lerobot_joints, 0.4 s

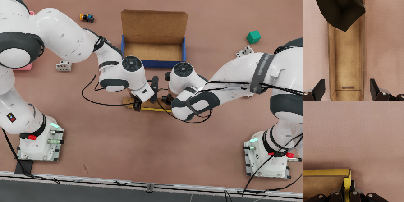R joints 96 19 -24 -142 23 158 53, 171 -94 23, 0 -1 -100, -1 -100 1, 10. L joints -45 18 -23 -143 15 161 12, 174 77 38, -1 -7 -100, -100 2 0, 75. Camera -302 3 1166, 39 1 -92, 7 -100 2
{"right_j1.pos": 95.6, "right_j2.pos": 18.9, "right_j3.pos": -24.1, "right_j4.pos": -142.2, "right_j5.pos": 23.1, "right_j6.pos": 158.1, "right_j7.pos": 52.7, "right_grip.pos": 11, "left_j1.pos": -44.5, "left_j2.pos": 17.5, "left_j3.pos": -22.6, "left_j4.pos": -142.8, "left_j5.pos": 15.1, "left_j6.pos": 160.5, "left_j7.pos": 11.7, "left_grip.pos": 84}

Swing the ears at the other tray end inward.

{"right_j1.pos": 95.4, "right_j2.pos": 19.5, "right_j3.pos": -23.8, "right_j4.pos": -141.9, "right_j5.pos": 23.4, "right_j6.pos": 158.4, "right_j7.pos": 52.5, "right_grip.pos": 0, "left_j1.pos": -42.3, "left_j2.pos": 12.0, "left_j3.pos": -24.2, "left_j4.pos": -146.8, "left_j5.pos": 12.6, "left_j6.pos": 157.6, "left_j7.pos": 14.1, "left_grip.pos": 85}
